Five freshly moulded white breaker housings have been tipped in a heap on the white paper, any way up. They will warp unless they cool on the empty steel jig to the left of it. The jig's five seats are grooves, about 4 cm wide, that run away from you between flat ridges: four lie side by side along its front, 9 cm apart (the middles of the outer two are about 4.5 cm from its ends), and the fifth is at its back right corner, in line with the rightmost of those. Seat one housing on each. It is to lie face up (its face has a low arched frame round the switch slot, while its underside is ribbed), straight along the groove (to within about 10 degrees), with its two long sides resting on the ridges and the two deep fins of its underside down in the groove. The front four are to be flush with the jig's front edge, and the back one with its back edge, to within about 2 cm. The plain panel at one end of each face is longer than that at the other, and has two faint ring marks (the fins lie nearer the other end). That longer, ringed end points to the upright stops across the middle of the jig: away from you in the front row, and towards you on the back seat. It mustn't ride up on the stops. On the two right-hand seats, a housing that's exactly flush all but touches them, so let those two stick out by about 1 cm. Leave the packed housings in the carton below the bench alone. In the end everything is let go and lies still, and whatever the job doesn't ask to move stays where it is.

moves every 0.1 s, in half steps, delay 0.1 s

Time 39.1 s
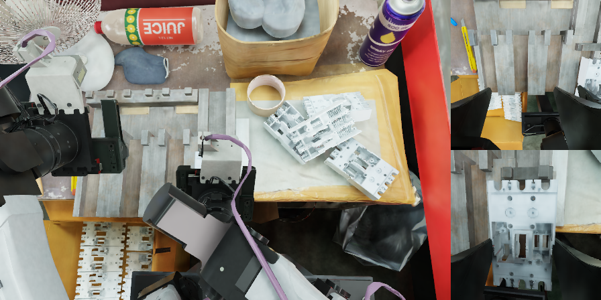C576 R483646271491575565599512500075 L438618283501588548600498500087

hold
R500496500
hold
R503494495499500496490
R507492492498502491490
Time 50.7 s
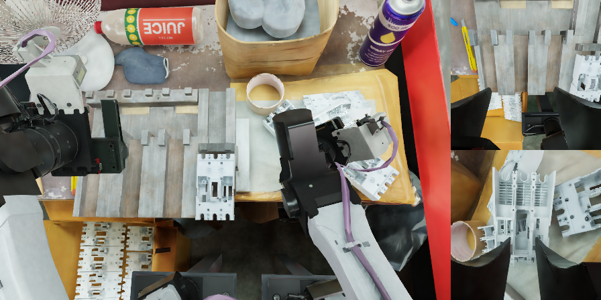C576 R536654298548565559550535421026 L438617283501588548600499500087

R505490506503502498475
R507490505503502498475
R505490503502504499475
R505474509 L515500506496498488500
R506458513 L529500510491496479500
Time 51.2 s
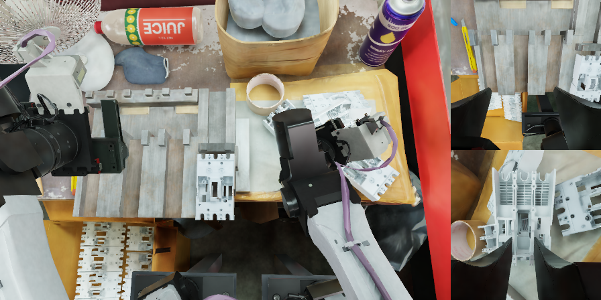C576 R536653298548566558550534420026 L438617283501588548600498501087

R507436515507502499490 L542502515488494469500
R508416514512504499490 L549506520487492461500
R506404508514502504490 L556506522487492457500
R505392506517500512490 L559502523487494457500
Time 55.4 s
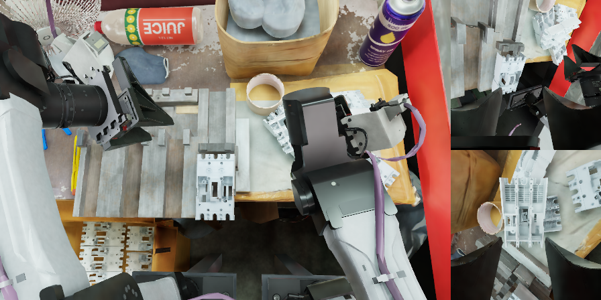C576 R529637297533574558546541421058 L463617292553579531576440525057

hold
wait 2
R492522503497498500500
R488538507
R488548501493498498500
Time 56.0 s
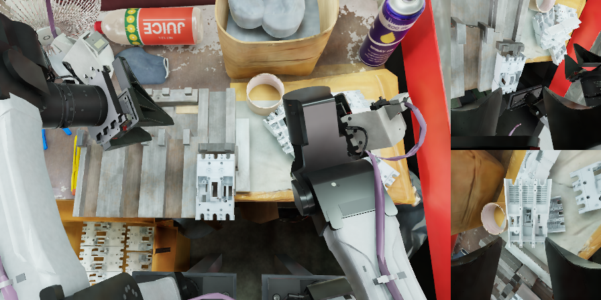C576 R528636300532571562546546424058 L463617292553579531576440525057

R495566494486500496500
R501570492485502494500
R502566493486502496500
R503560490486500496500
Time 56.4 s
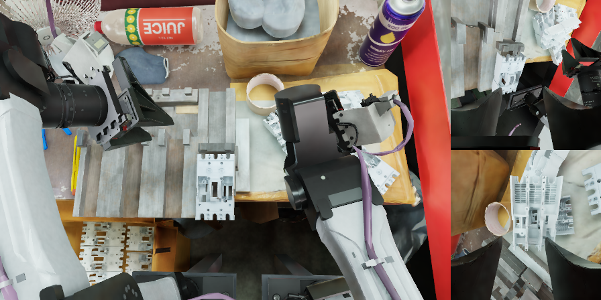C576 R527640302532572562546545424058 L463617292553579531576440525057

R504556489486500496500
R504552489486500496500
R504552492486500496500
R503552495486500496500
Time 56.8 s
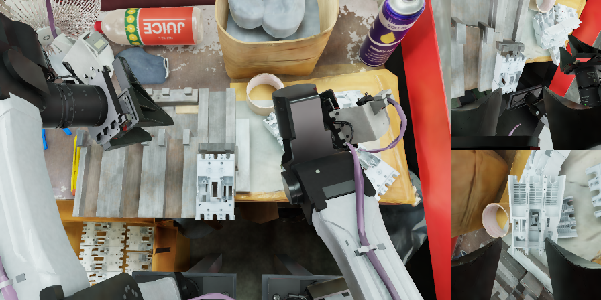C576 R526643303532572562546545423058 L463617292553579531576440525057

R505550493486500496500
R506544488489500496500
R506540485489500496500
R506540482488500497500
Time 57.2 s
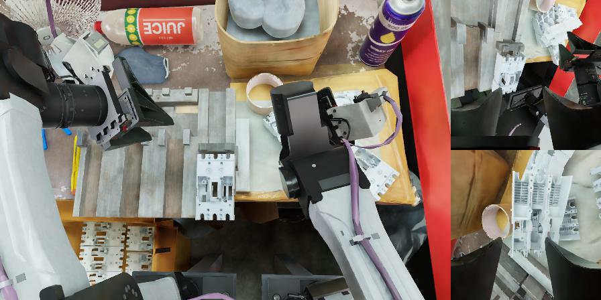C576 R526644305532572562546545424058 L463617292553579531576440525057

R506540482486500496500
R506540482486500496500
R506540482488500497500
R502536483489498499500
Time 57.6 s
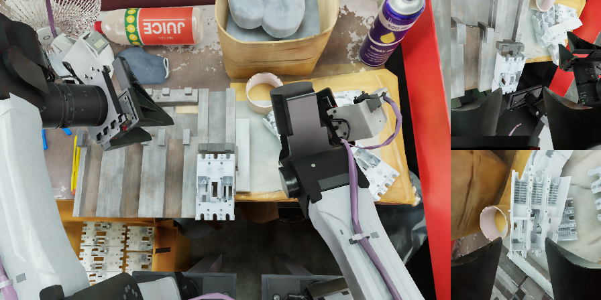C576 R527647303534573559546542422058 L463617292553579531576440525057

R499518493493498501500
R497502500
R496502498
R496502498
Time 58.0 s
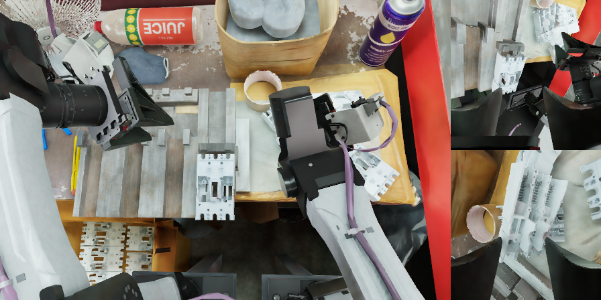C576 R527648303534574558546540421058 L463617292553579531576440525057

R496502498
R496502498
R496502498
hold
R495486494
R493470491
R495454484510502503500
R496440482522508505500
R502438483539514510500
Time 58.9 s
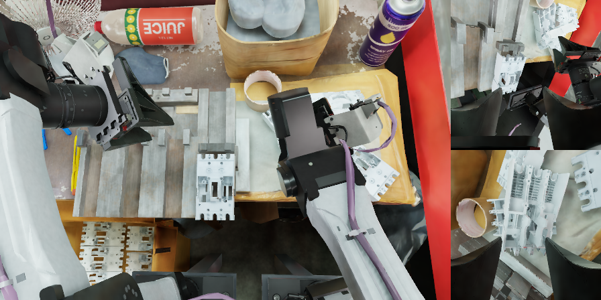C576 R525646298531576557547540421059 L463617292553579531576440525057

R514454476544522514500
R525474473547528514500
R529480475548530516500
R530480474549532517500
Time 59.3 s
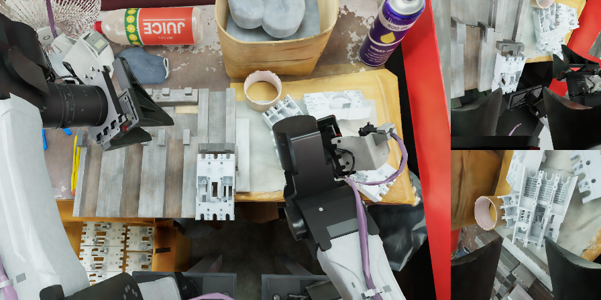C576 R526645293530568567538556426059 L463617292553579531576440525057

R533478474549532517500
R526476485537526511500
R527478489537526511500
R524480491539526510500
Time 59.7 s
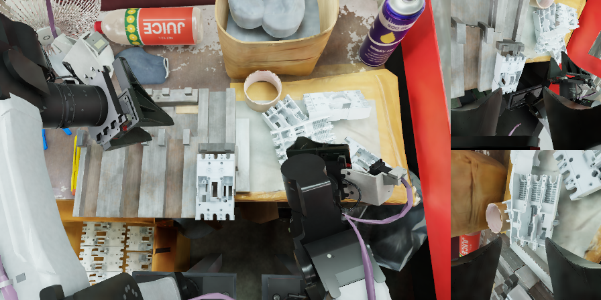C576 R529645289532558575527570434059 L463617292553579531576440525057

R525482490533524510500
R521482501526522507500
R517484512522518505500
R513488513521516504500
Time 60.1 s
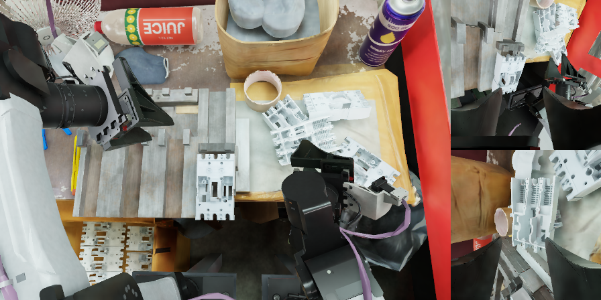C576 R530646289534551579519579441059 L463617292553579531576440525057

R513492513520514502500
R513496513517514502500
R513492507514514502500
R514488504511512501500
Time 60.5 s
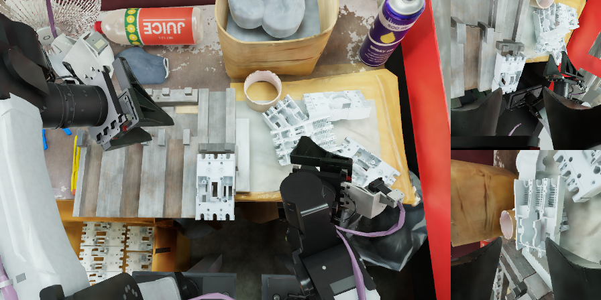C576 R530648290535549580517581443059 L463617292553579531576440525057

R512480503513512500500
R511480504513510500500
R512480503513510500500
R514480504511510501500
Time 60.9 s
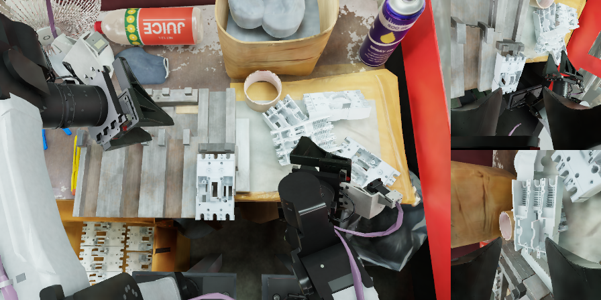C576 R530648290536548580516581444059 L463617292553579531576440525057

R511486501508508501500
R507488502507506499500
R504490502506504501500
R501494502
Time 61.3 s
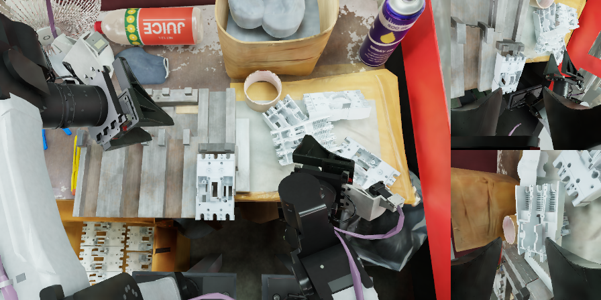C576 R531646291539546580514583446059 L463617292553579531576440525057

hold
hold
hold
R496498501486498496500
R494496499474498490500
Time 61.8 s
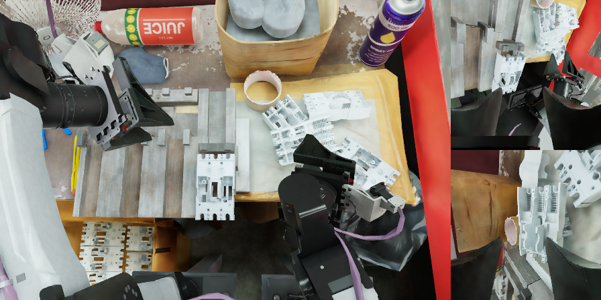C576 R532647290540547579515582444059 L463617292553579531576440525057

R488480507470498491500
R484464518473500491500
R484464518473500491500
R484468518473500491500
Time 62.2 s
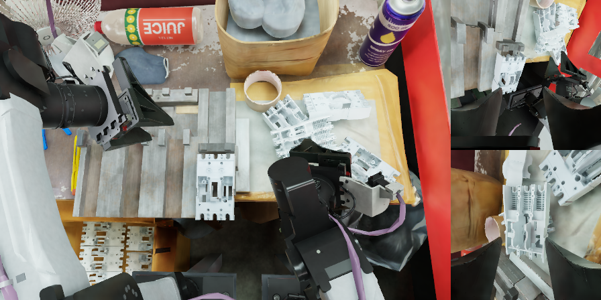C576 R531648288545562564523562425059 L463617292553579531576440525057

R486470518473500491500
R485470520473502491500
R484472518471500492500
R484474518471500492500
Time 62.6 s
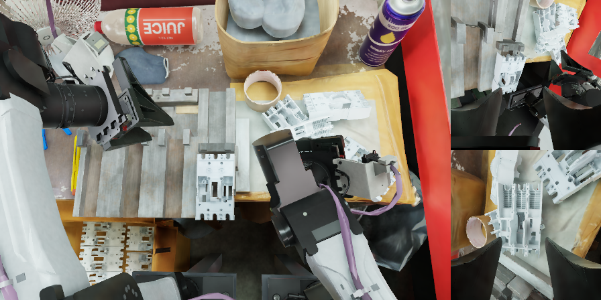C576 R530646288550571550527542413059 L463617292553579531576440525057

R485478517485500497500
R485482517
R489486511
R490488510
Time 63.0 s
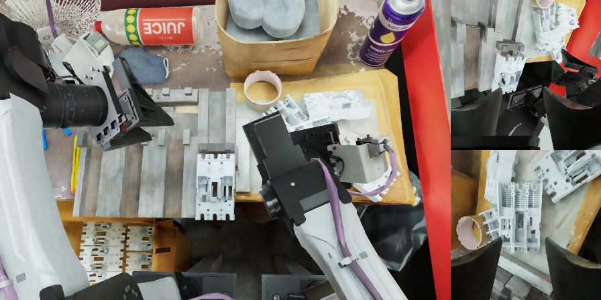C576 R529645289552572546527538411059 L463617292553579531576440525057

R490488510
R490490510
R492492509
R495496504
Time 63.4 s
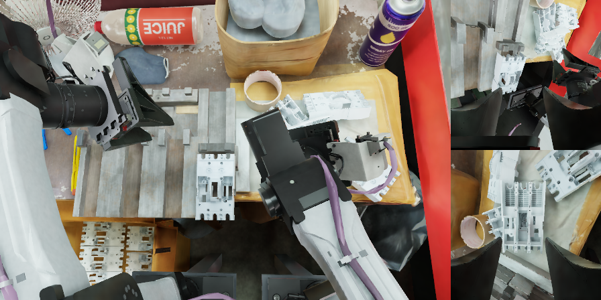C576 R528643290551572547527538412059 L463617292553579531576440525057

hold
hold
hold
hold
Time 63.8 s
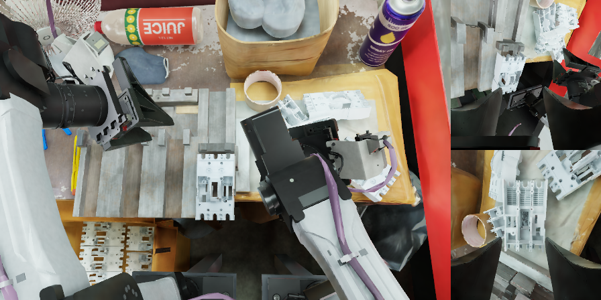C576 R528643291551573547527538412059 L463617292553579531576440525057

hold
R502506499493500498500
R502510499489500496500
R499524506492500496500
R499534511
R500526510
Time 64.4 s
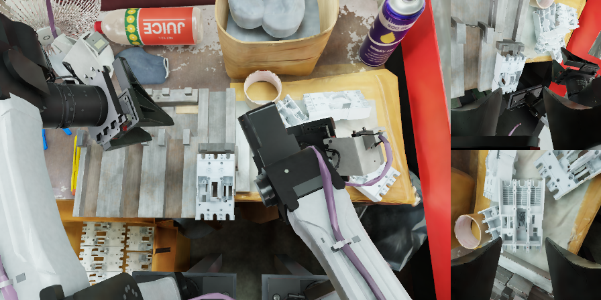C576 R527645292551573544527535410059 L463617292553579531576440525057

R504534502
R506538498
R509544495493500498500
R510544490492500496500
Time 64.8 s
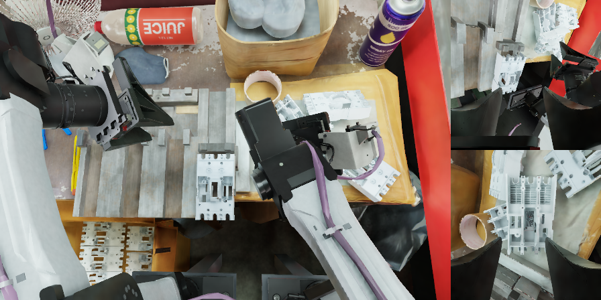C576 R526649295551573546527537411059 L463617292553579531576440525057

R510538490492500496500
R511536491492500496500
R511534494492500496500
R509534495492500496500
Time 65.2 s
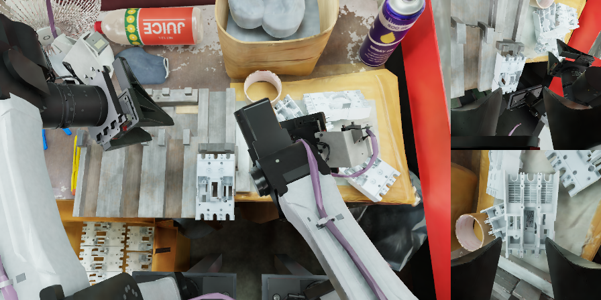C576 R525651296550573545527536411059 L463617292553579531576440525057

R511530494493500495500
R512524493495500497500
R514520489495500497500
R514520486493500495500
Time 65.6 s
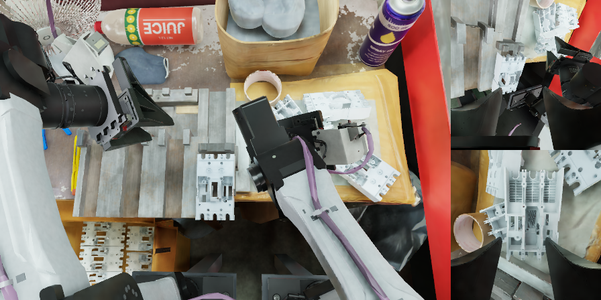C576 R525652297550573545527537411059 L463617292553579531576440525057

R514520486493500495500
R514520486493500495500
R514516489495500497500
R511510494
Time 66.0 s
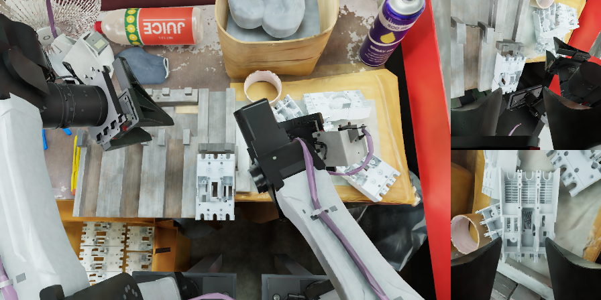C576 R526653296551574545527536411059 L463617292553579531576440525057

R509508493
R507508492
R505508491
R504506492
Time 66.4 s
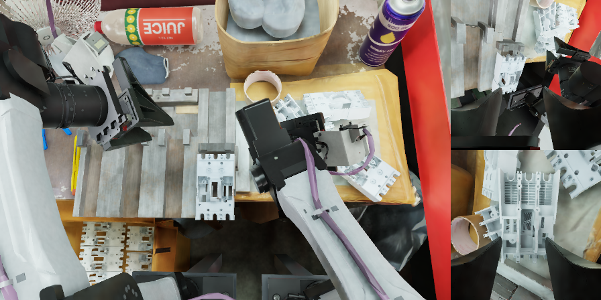C576 R526654296552573545527535411059 L463617292553579531576440525057

R502506493
R501506494
R499506496
R499504496
R500504497
R499504498
R499504498
R499504498
R499504498
R499504498
R499504498
R499504498
R499504498
R499504498497500500460
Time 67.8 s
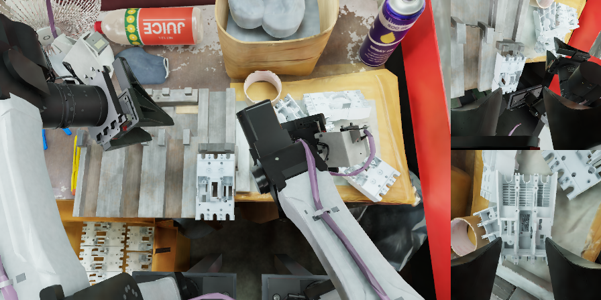C576 R527654296552573544528535410051 L463617292553579531576440525057

R499504498497500500460
R496500501498500501460
R495492507504500502475
R493492508504500502475
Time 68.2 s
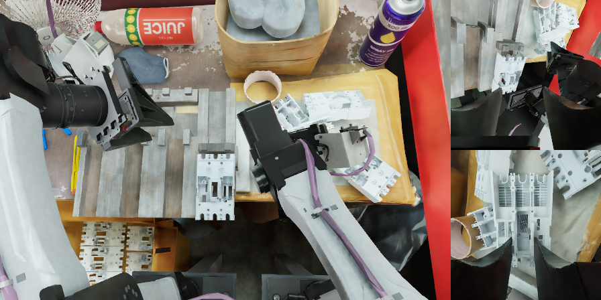C576 R527655295552574543528532410027 L463617292553579531576440525057

R495492507504500502475
R497492505
R497492505
R497494505
R497494505
R497494505
R497494505
R497494505
R497494505
R498494504
R498494504
R498494504
R498494504
R498494504
R498494504
R498494504
R500494503
R502496503
R502496503
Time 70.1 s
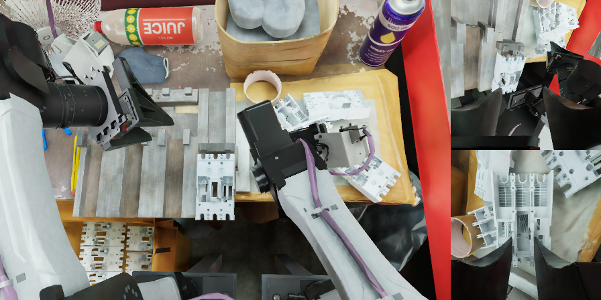C576 R527655295551574543528533410027 L463617292553579531576440525057

R501496502
R501496502
R502496503
R502496503
R502496503
R501496502
hold
R502482506 L511498504498498491500
R501466512 L523498510494496482500
R502446509 L533498512490494475500
R502436503 L540500515488494469500
R500428497504498505490 L545502518486496466500
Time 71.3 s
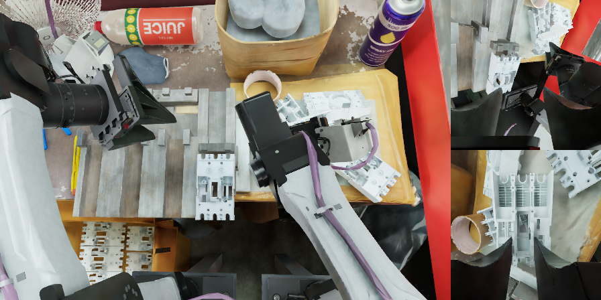C576 R526648296552575542528532409027 L465616293558576531570435528057

R498424497509496511490 L545504518484496464500
R492438496511490524490 L545502518486494463500
R488456494512486531490 L546502517486494463500
R481476492511480537490 L548500518486494463500
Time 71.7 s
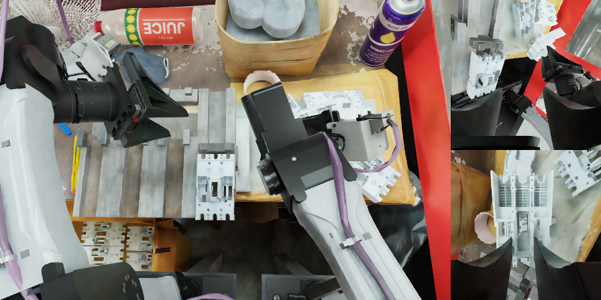C576 R526634297541575552524546415027 L472616295569567527557426535057

R474492487508474539490 L546500522486494463500
R474508477503472539490 L544500524486494463500
R470516475501468540490 L541498523486494463500
R466514476504468540490 L543498522486494463500
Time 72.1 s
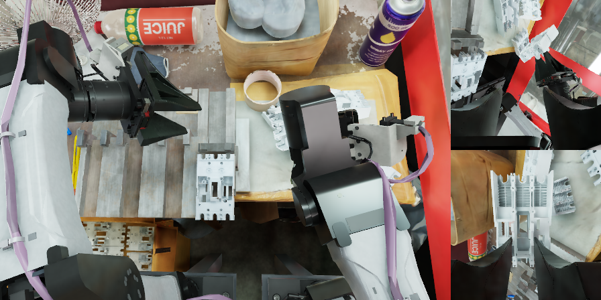C576 R525629297523575562520558421027 L477616297577558526546421540057

R463512476505466542490 L543498522486492463500
R459510477506466543490 L546498520487494464500
R457508478506464543490 L547498514486494466500
R454508478508464545490 L553498506488496471500
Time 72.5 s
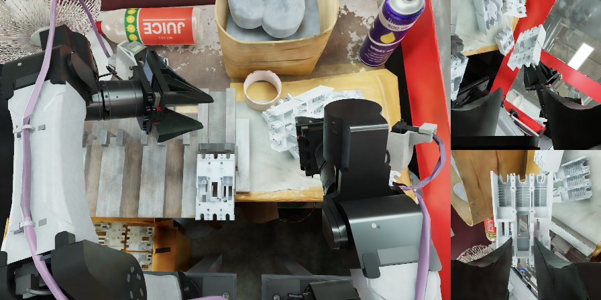C576 R523626296502572570514569429027 L483617299584548527533417545057

R453504476509464547490 L560496499490496477500
R450502476510462548490 L546486494493498485500
R450498476512462547490 L528476491493498488500
R449498474513462548490 L510480497497498492500
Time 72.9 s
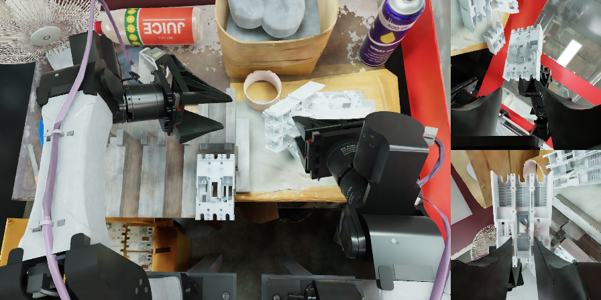C576 R520623296478561576503579438027 L490618299587543526526417549057

R449496471513462548490 L507488499
R451494470511462550490 L507490499
R451492470511462553490 L507490499
R456498471504470540490 L506492498
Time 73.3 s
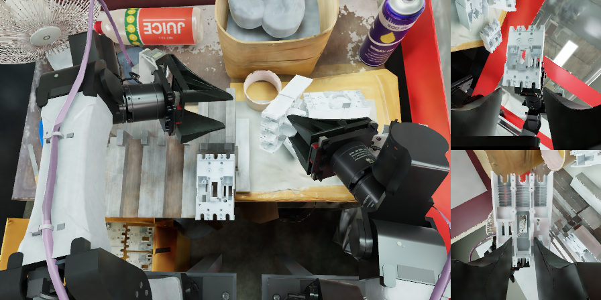C576 R517620295460547579495585447027 L490617299587542526525417550057

R460502468501472540490 L504494499
R465500472504474538490
R469500474504474538490
R469504471500474538490
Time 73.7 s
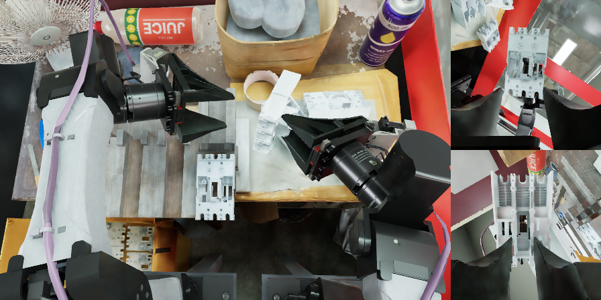C576 R514617294447534578487587453027 L491616299587541526524417550057

R471504472500474538490
R472510471497474538490
R476518473491478530490
R482524474485482522490
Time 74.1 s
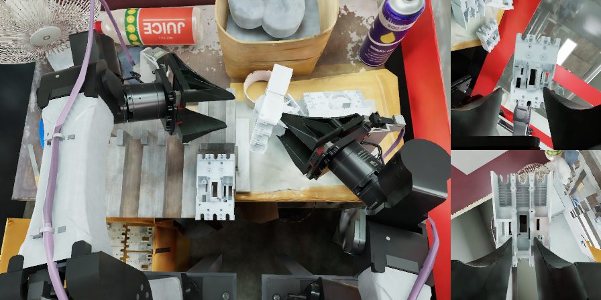C576 R512614294438520576478588459027 L491616299587541526524417550057

R485524478486486514490
R491522482489488509490
R492524483491490507490
R492524486492490506490
